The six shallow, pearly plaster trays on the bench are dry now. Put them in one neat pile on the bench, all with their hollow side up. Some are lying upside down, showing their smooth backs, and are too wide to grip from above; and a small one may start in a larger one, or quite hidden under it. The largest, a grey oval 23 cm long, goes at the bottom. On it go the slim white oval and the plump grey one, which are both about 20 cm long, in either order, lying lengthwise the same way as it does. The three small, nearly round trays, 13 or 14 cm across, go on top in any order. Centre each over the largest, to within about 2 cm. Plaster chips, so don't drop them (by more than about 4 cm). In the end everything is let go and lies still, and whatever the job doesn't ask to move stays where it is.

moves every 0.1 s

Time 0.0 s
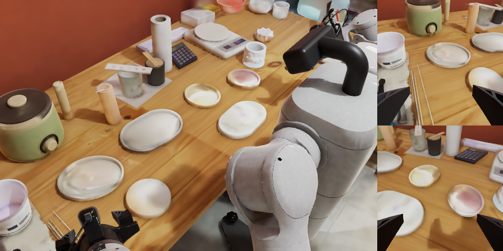C543 R584661497422557525531501595090e672629413 L449660346465557574589497545090e539664287

R496501500500499501500e500501503
R486503499499497503500e499505510
R472506497497494505500e498511521
R458508495496491506500e496514532
R446510491496489507500e493516542
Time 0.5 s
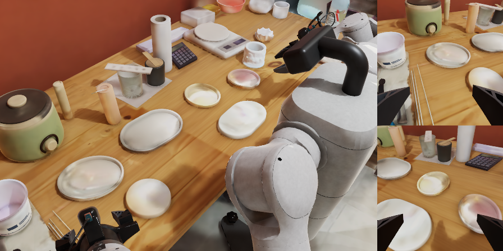C543 R571664496416552516522506597090e670633423 L449660346465557574589497545090e539664287

R438511485496487507500e489515548
R434512479495484505500e484512554
R435514475496483503500e479506559
R439517473498483500500e475499559
R446521471499484496500e472492557
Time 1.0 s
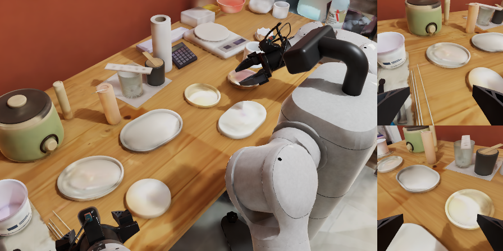C543 R539671485413548490495512599090e661636449 L449660346465557574589497545090e539664287

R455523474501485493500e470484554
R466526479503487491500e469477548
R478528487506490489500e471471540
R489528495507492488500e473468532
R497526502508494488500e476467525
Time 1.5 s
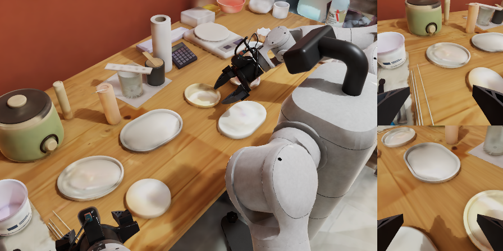C543 R526684479425563479479507598090e648624470 L449660346465557574589497545090e539664287

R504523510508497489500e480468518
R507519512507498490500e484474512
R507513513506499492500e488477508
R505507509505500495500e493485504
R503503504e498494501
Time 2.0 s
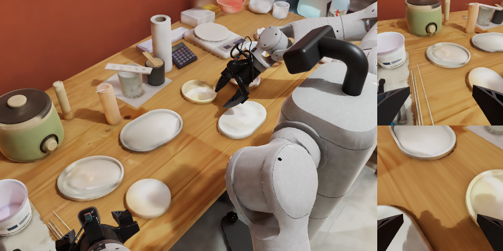C543 R529691484435574485477500597090e641613476 L449660346465557574589497545090e539664287

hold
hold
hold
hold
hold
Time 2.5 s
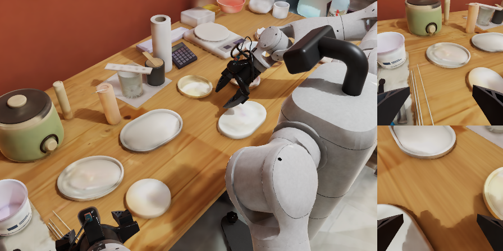C543 R529691484435575485477500597090e641613476 L449660346465557574589497545090e539664287

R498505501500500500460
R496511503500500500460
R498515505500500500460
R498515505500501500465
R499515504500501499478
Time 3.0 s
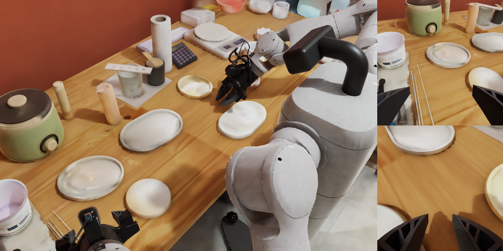C543 R527697485434574485478500598026e636608479 L449660346465557574589497545090e539664287

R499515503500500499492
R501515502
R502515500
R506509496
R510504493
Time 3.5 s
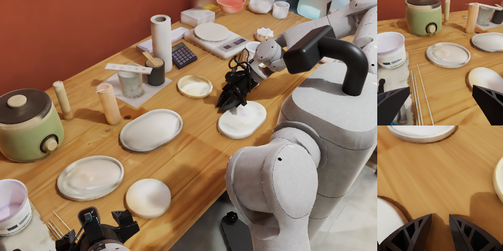C543 R529702484435574485478500597022e633609480 L449660346465557574589497545090e539664287

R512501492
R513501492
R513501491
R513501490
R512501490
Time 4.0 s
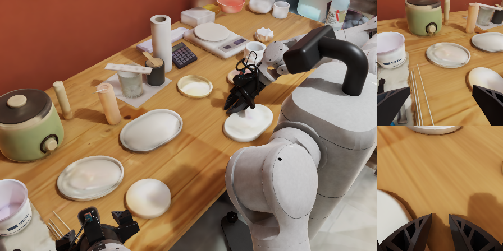C543 R535703480435575485477499597022e646622472 L449660346465557574589497545090e539664287

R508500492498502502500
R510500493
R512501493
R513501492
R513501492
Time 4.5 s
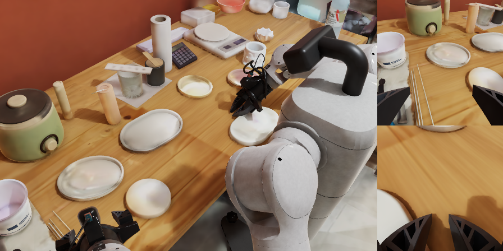C543 R540702477434574485478500597021e654634461 L449660346465557574589497545090e539664287

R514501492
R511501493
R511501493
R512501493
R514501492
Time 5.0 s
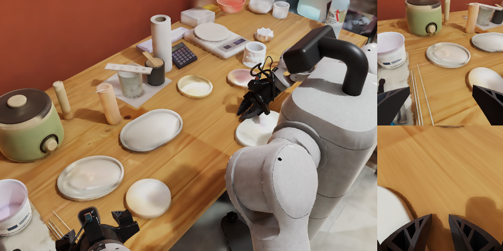C543 R546702473434574485478500597021e659637454 L449660346465557574589497545090e539664287

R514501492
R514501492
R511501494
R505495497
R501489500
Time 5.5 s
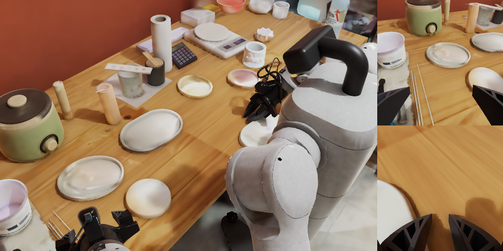C543 R550701470435574485478500598021e662638447 L449660346465557574589497545090e539664287

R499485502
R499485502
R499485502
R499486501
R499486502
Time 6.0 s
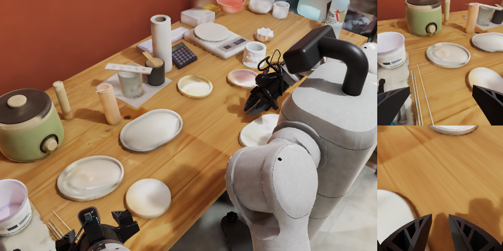C543 R550694470435574485478500598021e663638447 L449660346465557574589497545090e539664287

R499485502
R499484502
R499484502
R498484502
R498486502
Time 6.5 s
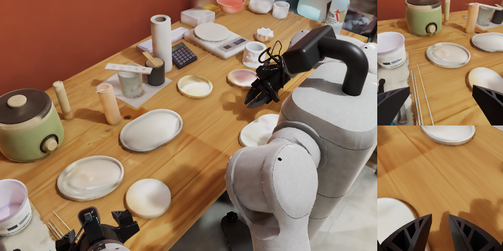C543 R550687471435574485478501598021e662638447 L449660346465557574589497545090e539664287

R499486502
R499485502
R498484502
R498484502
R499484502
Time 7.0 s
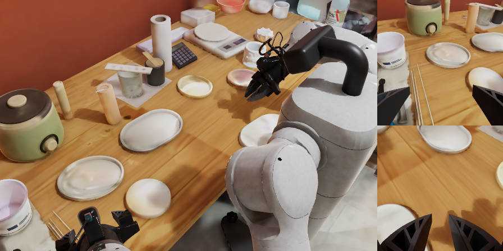C543 R549680471435574485478501598021e662638449 L449660346465557574589497545090e539664287

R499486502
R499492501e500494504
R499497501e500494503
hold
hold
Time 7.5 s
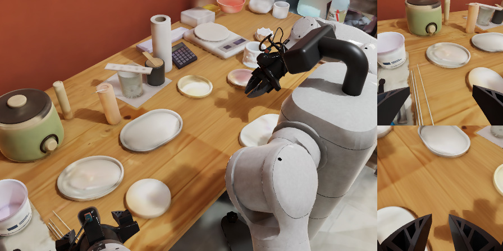C543 R549677471434574485478500598021e662636449 L449660346465557574589497545090e539664287

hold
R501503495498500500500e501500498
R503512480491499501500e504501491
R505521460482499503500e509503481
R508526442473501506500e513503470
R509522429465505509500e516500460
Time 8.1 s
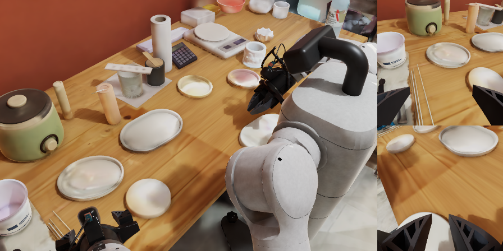C543 R550684453429561465477527593021e665636441 L449660346465557574589497545090e539664287

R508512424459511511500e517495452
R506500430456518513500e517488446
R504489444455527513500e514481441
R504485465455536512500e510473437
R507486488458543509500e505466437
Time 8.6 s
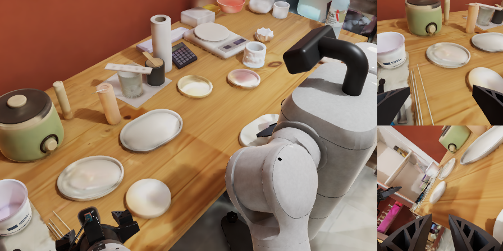C543 R552680428403511478497583555021e671628413 L449660346465557574589497545090e539664287

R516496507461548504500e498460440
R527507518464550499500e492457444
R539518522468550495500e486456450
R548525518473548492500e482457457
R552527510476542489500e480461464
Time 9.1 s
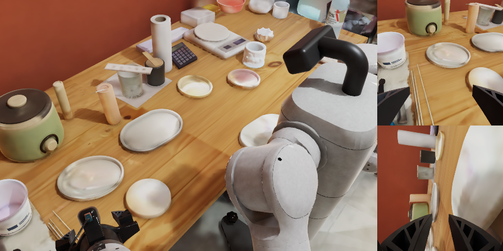C543 R570687437420524555523597491021e666608389 L449660346465557574589497545090e539664287

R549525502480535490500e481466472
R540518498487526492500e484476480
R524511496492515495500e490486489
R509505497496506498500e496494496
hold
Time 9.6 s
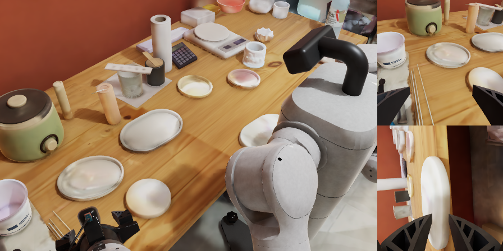C543 R584693437444542571526591467021e660599380 L449660346465557574589497545090e539664287

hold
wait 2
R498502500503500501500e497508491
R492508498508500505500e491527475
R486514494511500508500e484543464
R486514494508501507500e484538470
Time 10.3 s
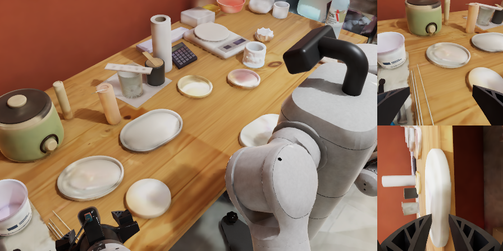C543 R580696435441530575519595477021e657608373 L449660346465557574589497545090e539664287

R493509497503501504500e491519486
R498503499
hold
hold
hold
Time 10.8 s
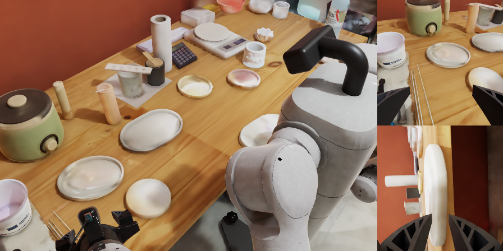C543 R579698435441527576517596478021e655613369 L449660346465557574589497545090e539664287

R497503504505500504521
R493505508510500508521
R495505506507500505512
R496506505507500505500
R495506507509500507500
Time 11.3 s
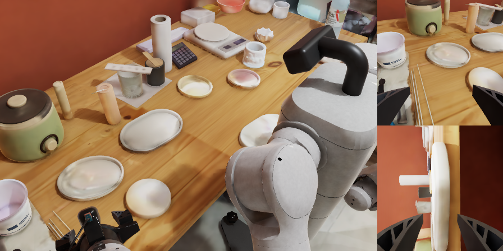C543 R576699438438510578506599492042e654624369 L449660346465557574589497545090e539664287

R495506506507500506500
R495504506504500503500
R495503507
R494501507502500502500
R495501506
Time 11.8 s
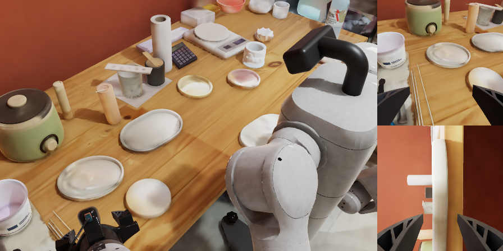C543 R573701441438502579501600498042e652634369 L449660346465557574589497545090e539664287

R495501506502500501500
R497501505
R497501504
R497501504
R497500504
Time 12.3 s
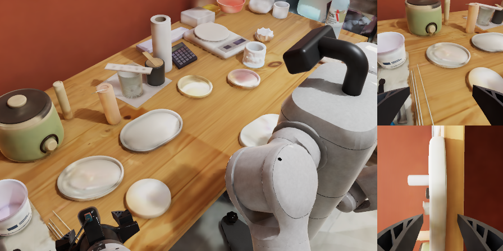C543 R572701443438501579501600499042e652636370 L449660346465557574589497545090e539664287

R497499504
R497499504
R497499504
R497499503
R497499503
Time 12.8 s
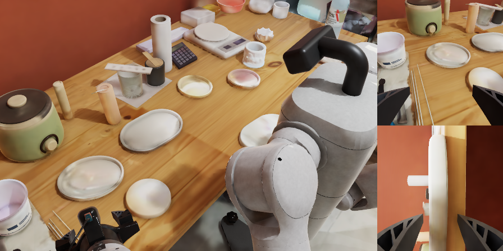C543 R570701445438501579501600499042e652637370 L449660346465557574589497545090e539664287

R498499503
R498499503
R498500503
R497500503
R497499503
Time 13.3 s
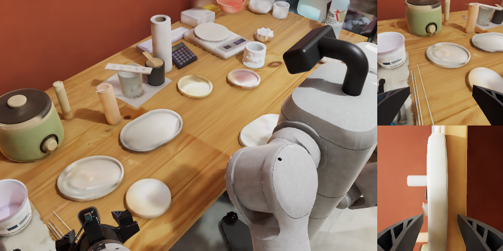C543 R569701446438501579501600499042e652638370 L449660346465557574589497545090e539664287

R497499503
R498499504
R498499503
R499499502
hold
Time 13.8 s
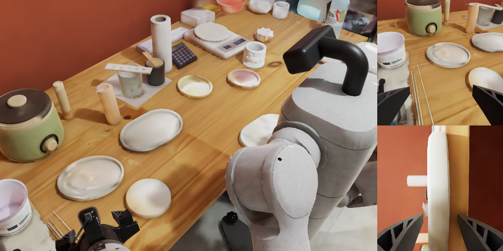C543 R569701447438501579501600500042e651639370 L449660346465557574589497545090e539664287

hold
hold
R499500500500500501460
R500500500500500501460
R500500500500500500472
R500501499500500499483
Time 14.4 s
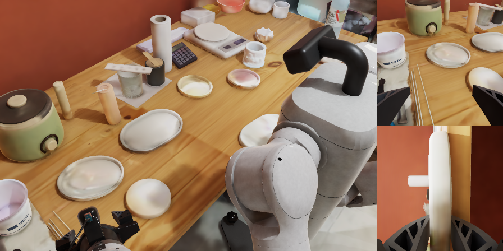C543 R568701447438500579500600500018e651639370 L449660346465557574589497545090e539664287

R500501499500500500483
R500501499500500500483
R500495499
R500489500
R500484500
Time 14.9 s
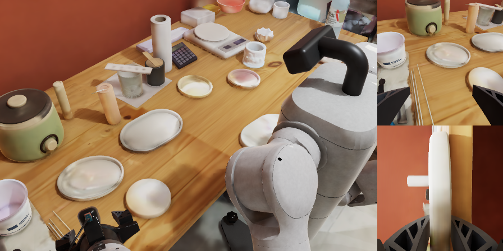C543 R569699447438501579501600499018e652637370 L449660346465557574589497545090e539664287

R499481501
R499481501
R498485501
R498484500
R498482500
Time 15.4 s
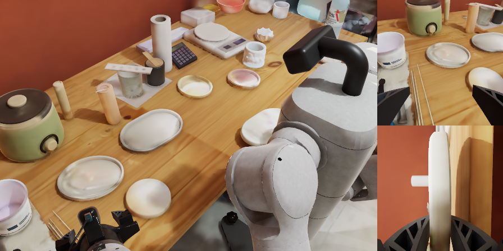C543 R569693447438501579501600499018e653632369 L449660346465557574589497545090e539664287

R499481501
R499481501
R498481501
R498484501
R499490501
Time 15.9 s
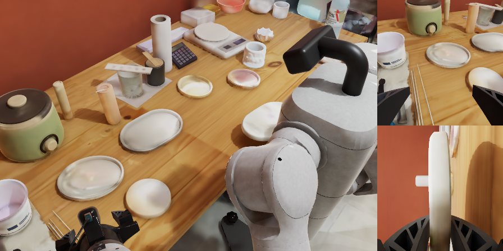C543 R569686447438501579501600499018e654626369 L449660346465557574589497545090e539664287

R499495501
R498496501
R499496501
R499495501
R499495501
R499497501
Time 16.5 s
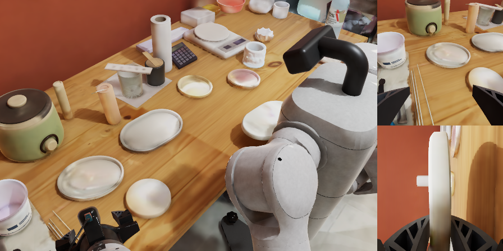C543 R569685447438501579501600500018e655626369 L449660346465557574589497545090e539664287

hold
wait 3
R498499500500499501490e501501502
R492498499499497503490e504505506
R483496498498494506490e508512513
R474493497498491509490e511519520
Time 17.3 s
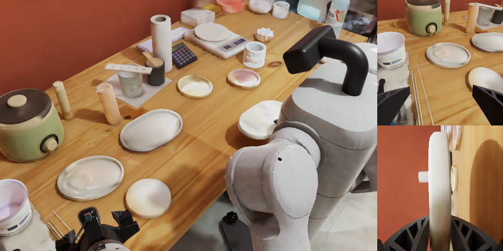C543 R564684447434498575494600498018e657630374 L449660346465557574589497545090e539664287

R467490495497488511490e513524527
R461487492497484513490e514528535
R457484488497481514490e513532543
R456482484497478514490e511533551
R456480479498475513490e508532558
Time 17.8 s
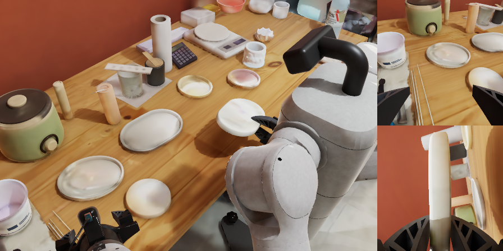C543 R544676442416483551473595487018e663644394 L449660346465557574589497545090e539664287

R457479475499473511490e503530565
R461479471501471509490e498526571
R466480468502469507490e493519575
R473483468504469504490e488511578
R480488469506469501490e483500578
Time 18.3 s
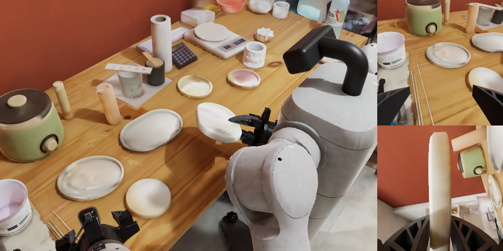C543 R526667427404472503472592473018e660653430 L449660346465557574589497545090e539664287

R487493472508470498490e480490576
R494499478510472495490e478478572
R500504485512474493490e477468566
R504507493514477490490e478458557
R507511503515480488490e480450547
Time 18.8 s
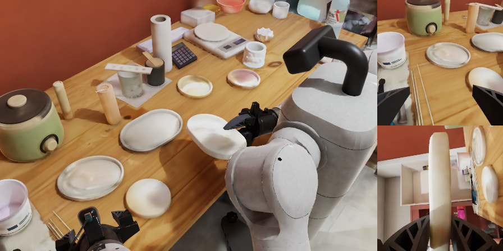C543 R525668419412488455495598483018e651640462 L449660346465557574589497545090e539664287

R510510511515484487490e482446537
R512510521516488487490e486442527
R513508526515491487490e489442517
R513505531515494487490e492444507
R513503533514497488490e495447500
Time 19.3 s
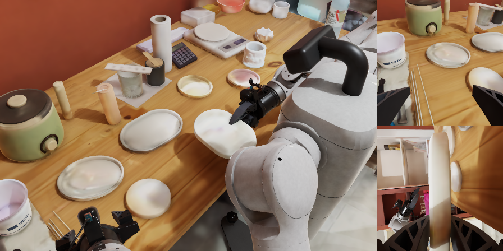C543 R531671430422521441519598508018e645612473 L449660346465557574589497545090e539664287

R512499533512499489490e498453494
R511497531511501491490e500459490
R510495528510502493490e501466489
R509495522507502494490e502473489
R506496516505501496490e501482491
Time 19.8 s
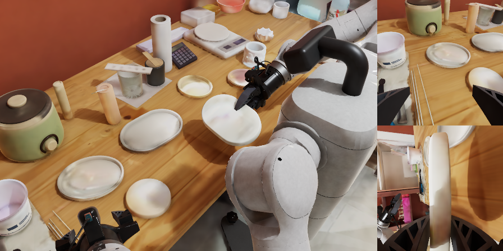C543 R536669443426540446533592523018e644595469 L449660346465557574589497545090e539664287

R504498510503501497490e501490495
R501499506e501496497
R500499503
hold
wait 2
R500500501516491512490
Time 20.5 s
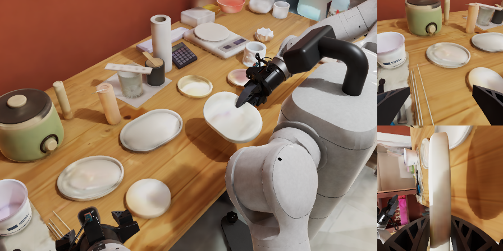C543 R537669445426543448531590530018e645592468 L449660346465557574589497545090e539664287

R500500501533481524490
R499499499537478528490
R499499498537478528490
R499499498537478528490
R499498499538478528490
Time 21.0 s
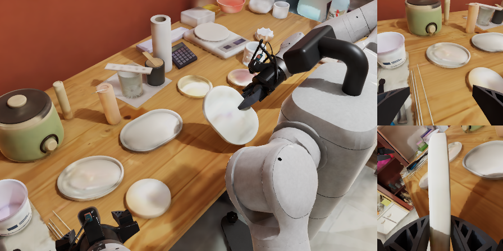C543 R537669445426543448469547583018e647594467 L449660346465557574589497545090e539664287

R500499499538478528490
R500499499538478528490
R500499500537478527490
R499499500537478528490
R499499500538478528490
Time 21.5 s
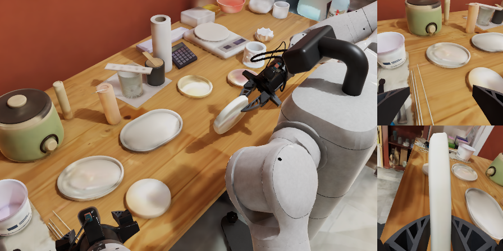C543 R538670446426543448433462563018e648595466 L449660346465557574589497545090e539664287

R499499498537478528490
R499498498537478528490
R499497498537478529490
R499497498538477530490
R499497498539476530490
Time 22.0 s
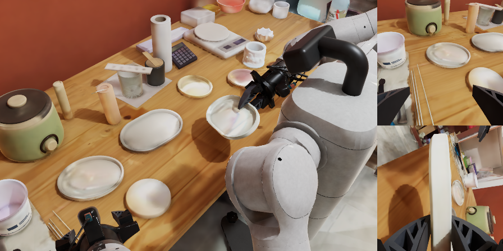C543 R538670446426544449453412493018e651598464 L449660346465557574589497545090e539664287

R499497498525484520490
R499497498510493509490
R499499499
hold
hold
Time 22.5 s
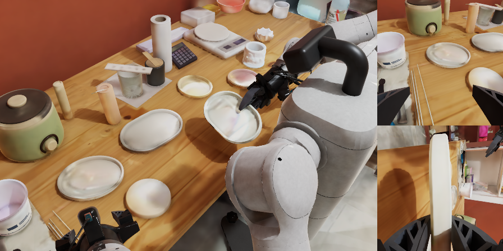C543 R537669445426543448465410475018e652601464 L449660346465557574589497545090e539664287

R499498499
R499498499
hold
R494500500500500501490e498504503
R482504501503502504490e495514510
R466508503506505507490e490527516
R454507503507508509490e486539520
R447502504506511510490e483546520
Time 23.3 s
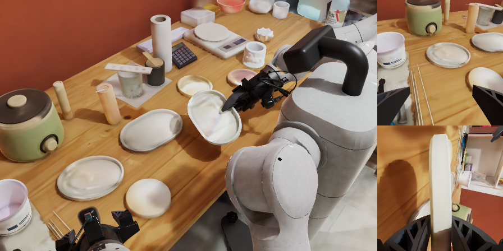C543 R522672448417539460471409470018e648612470 L449660346465557574589497545090e539664287

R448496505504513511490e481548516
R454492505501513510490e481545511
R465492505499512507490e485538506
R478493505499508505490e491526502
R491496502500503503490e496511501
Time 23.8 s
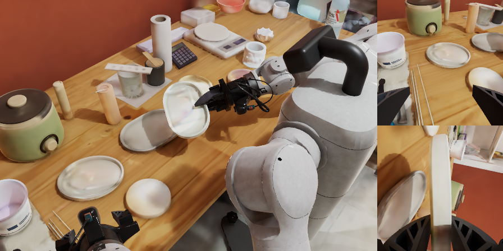C543 R504669451407529478478406473018e641630475 L449660346465557574589497545090e539664287

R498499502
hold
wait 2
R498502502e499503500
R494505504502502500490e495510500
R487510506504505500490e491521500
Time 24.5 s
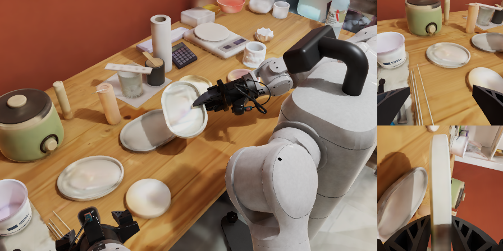C543 R502671453406529481477407471018e639634475 L449660346465557574589497545090e539664287

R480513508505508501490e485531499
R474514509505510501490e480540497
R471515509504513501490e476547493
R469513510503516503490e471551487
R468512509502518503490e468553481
